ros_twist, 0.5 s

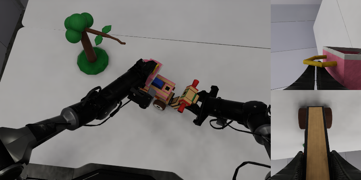R 360 -173 137, 28 68 -67, -92 39 1, 31. L 422 -28 254, 77 -59 -25, -19 17 -97, 0. Camera 108 -23 870, 34 5 -94, 15 -99 0

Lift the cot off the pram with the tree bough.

right_twist: {linear: {x: 0.004, y: 0.012, z: 0.000}, angular: {x: 0.00, y: 0.00, z: 0.00}}
right_gripper: {position: 0.020}
left_twist: {linear: {x: 0.044, y: 0.096, z: 0.102}, angular: {x: 0.01, y: 0.01, z: 0.14}}
left_gripper: {position: 0.000}
